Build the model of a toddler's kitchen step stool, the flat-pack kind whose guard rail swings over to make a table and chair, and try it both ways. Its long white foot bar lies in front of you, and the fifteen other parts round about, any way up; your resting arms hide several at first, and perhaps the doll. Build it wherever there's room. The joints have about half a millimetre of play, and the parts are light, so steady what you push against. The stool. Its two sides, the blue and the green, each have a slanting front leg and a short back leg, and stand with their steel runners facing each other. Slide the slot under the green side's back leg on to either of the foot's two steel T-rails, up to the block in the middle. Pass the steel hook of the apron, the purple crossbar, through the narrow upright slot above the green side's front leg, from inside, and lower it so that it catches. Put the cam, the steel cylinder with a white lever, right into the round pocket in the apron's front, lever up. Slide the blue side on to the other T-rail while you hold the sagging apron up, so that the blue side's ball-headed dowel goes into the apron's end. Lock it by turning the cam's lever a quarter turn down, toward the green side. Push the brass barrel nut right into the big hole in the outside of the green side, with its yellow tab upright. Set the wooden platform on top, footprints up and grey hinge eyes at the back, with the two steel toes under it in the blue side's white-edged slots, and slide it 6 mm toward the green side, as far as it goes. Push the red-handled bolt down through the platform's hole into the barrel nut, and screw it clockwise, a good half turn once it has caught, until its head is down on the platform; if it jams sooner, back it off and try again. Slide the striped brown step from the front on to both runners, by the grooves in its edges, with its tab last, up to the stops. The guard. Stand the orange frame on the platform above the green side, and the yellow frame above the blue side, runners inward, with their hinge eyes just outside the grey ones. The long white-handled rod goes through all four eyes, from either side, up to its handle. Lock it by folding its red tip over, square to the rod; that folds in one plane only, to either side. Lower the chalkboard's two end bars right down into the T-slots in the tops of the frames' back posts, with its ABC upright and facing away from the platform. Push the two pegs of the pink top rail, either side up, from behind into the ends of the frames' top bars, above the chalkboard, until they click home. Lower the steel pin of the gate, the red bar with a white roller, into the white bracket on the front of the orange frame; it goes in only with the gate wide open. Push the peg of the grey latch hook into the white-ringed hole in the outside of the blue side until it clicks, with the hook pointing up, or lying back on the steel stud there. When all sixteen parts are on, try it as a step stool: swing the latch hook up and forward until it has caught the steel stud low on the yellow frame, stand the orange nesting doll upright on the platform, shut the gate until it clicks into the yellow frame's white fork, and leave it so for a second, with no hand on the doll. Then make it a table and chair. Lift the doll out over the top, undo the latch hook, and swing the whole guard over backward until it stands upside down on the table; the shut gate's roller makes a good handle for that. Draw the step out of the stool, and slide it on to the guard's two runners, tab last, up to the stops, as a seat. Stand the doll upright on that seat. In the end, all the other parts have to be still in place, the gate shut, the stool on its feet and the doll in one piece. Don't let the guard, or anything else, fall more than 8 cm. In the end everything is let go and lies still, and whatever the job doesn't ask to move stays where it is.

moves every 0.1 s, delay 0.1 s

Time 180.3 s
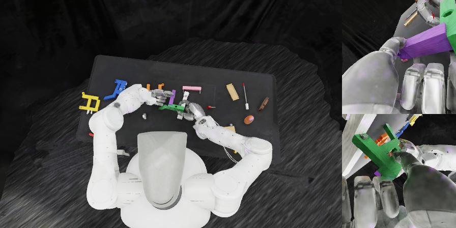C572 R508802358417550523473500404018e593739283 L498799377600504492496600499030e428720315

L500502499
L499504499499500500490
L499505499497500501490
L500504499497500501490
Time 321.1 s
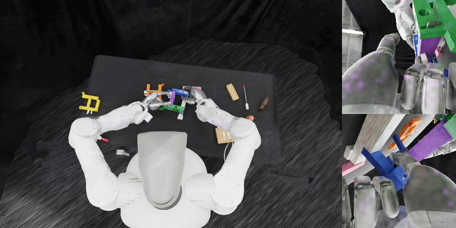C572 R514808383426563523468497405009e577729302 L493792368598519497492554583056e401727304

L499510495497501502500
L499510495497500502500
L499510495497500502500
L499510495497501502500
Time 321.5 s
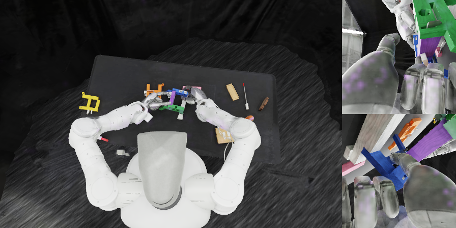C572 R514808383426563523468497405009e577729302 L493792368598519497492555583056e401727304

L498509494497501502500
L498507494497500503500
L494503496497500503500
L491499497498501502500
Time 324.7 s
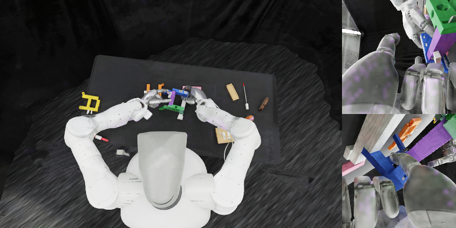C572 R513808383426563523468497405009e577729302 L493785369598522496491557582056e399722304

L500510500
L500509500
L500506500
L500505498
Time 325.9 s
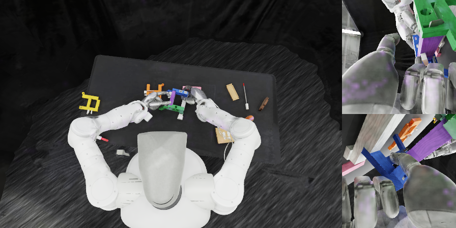C572 R513808383426563523468497405009e577729302 L493792368598521496491556582056e401726304

L500505497
L500506497
L500507496
L499508496
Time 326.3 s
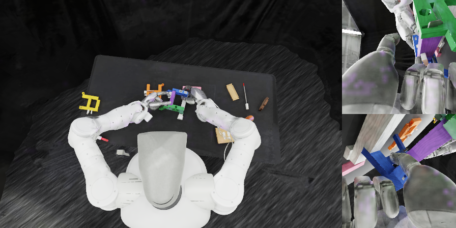C572 R513808383426563523468497405009e577729302 L493792368598521496492556583056e401726304

L499509495
L500510495
L500510495
L500511495497500501500
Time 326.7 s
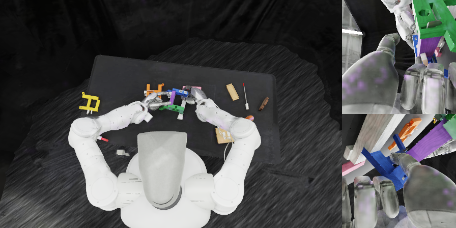C572 R514808383426563523468497405009e577729302 L493792368598520496492555583056e401727304

L499512495497500501500
L500512495497501502500
L500512495497501502500
L500511495497500502500
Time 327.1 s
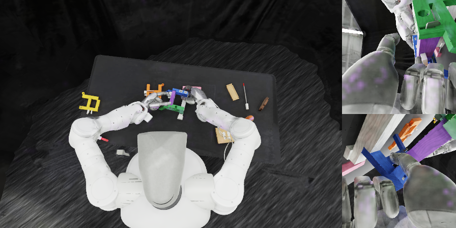C572 R514808383426563523468497405009e577729302 L493793368598519496493555583056e401727304

L499511495498500502500
L499511495498500502500
L500510495497501502500
L499510495497501503500
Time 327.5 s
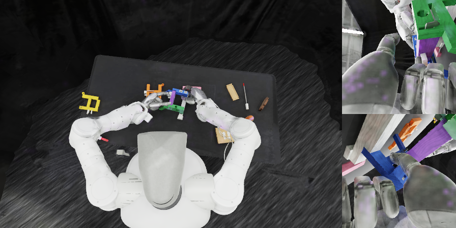C572 R514808383426563523468497405009e577729302 L493793368598519497493555583056e401728304

L499510495497500503500
L499510495497500502500
L499510495497501502500
L499510495497501502500
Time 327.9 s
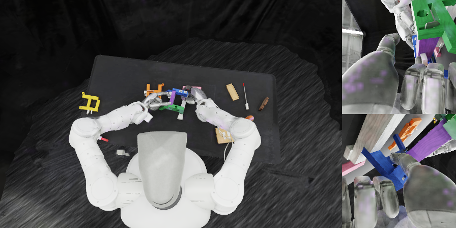C572 R514808383426563523468497405009e577729302 L493793368598519496492555583056e401728304

L499510495497500502500
L499510495497500502500
L499510495497500502500
L499508495497500502500
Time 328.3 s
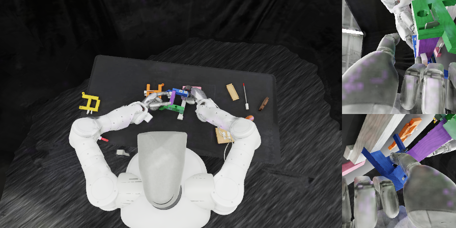C572 R514808383426563523468497405009e577729302 L493793368598519496492555583056e401728304

L498507495497500502500
L494503496497501502500
L491499497497501502500
L493500498
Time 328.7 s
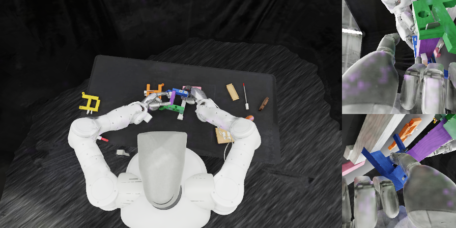C572 R514808383426563523468497405009e577729302 L492792367598520496492556582057e400727304

L492498501
L490495502
L492495502
L495496501
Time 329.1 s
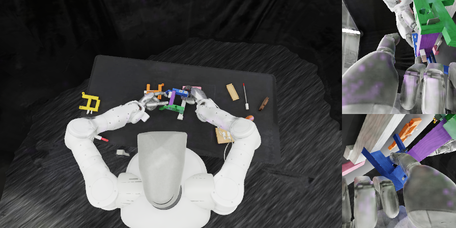C572 R514808383426563523468497405009e577729302 L488791368598521495491557581057e398725303

L496497501
L498498501
hold
hold
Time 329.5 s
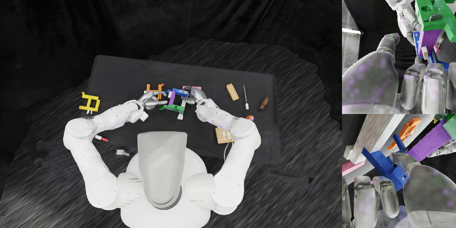C572 R514808383426563523468497405009e577729302 L487790368598521495491557581057e397724302

hold
R501500500
R501500499502500500494
hold
R500500499502500500494
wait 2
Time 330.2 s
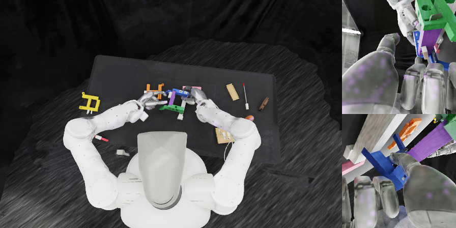C572 R514808383426563524468499405009e578729302 L487790368598521495492557581057e397724302

hold
hold
L501500502502501502500
L501500504503503504500
L502499508505506508500
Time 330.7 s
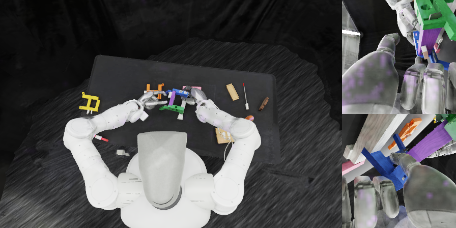C572 R514808383426563525468499405009e578729302 L487790369597523494492556582057e398723303

L504499511507508512500
L505498513508509513500
L505497513508510513500
L504498508505506508500
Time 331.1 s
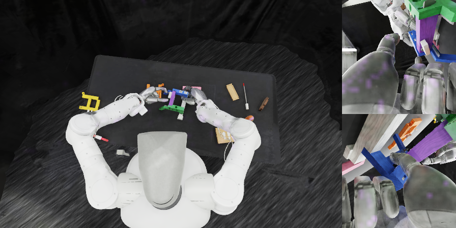C572 R514808383426563525468499405009e578729302 L489790373590540486493545589057e402719307

L504498508505506508500
L504499511507508511500
L504498508505505507500
L503499507505505507500
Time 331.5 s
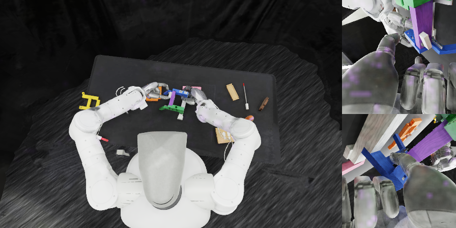C572 R514808383426563525468499405009e578729302 L490789377583553482497537593057e407715310

L503499510506507510500
L504498509505506508500
L504499507505506507500
L503499507505506508500
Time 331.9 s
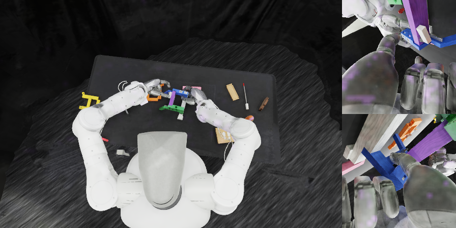C572 R514808383426563525468499405009e578729302 L491789380574564480501529596057e412713312

L504498507505505508500
L503499506503504506500
L502499505503504505500
L502499505504504505500
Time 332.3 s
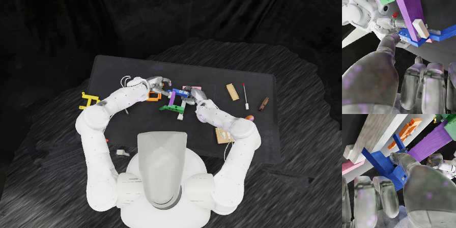C572 R514808383426563525468499405009e578729302 L492789383566573479505523597057e416711313

L503499505503504505500
L503499504503504504500
L502499504503503504500
L502499504502503504500
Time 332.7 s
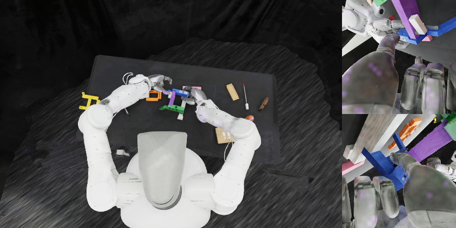C572 R514808383426563525468499405009e578729302 L493788385559578479509519598057e420710314

L502499504502503503500
L502499503502502503500
L502500503502502504500
L502500503503503504500
